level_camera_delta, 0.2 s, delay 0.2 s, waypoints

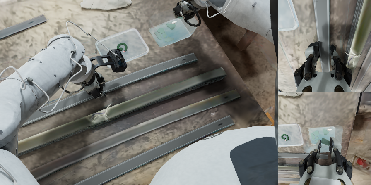R 230 765 698, -18 91 37, 90 0 44, 27. L -33 846 425, 32 94 14, 41 -1 -91, 34. Camera 859, 10 89 44, 99 -11 0

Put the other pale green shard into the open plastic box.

R500499501500498500493 L498501499500498501525
